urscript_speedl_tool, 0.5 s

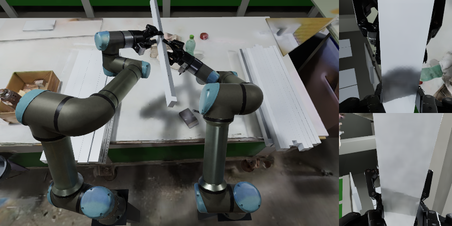R -20 653 794, -84 -31 45, 37 -93 6, 46. L -43 648 846, 76 34 55, -37 93 -6, 46. Camera 1059, 2 86 52, 100 -2 0

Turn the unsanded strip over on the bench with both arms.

speedl(in_tool([-0.009, 0.008, 0.003, 0.55, 0.03, -0.37]), a=5) # right
rq_move(238) # right
speedl(in_tool([-0.008, 0.003, 0.007, 0.60, -0.03, -0.29]), a=5) # left
rq_move(238) # left
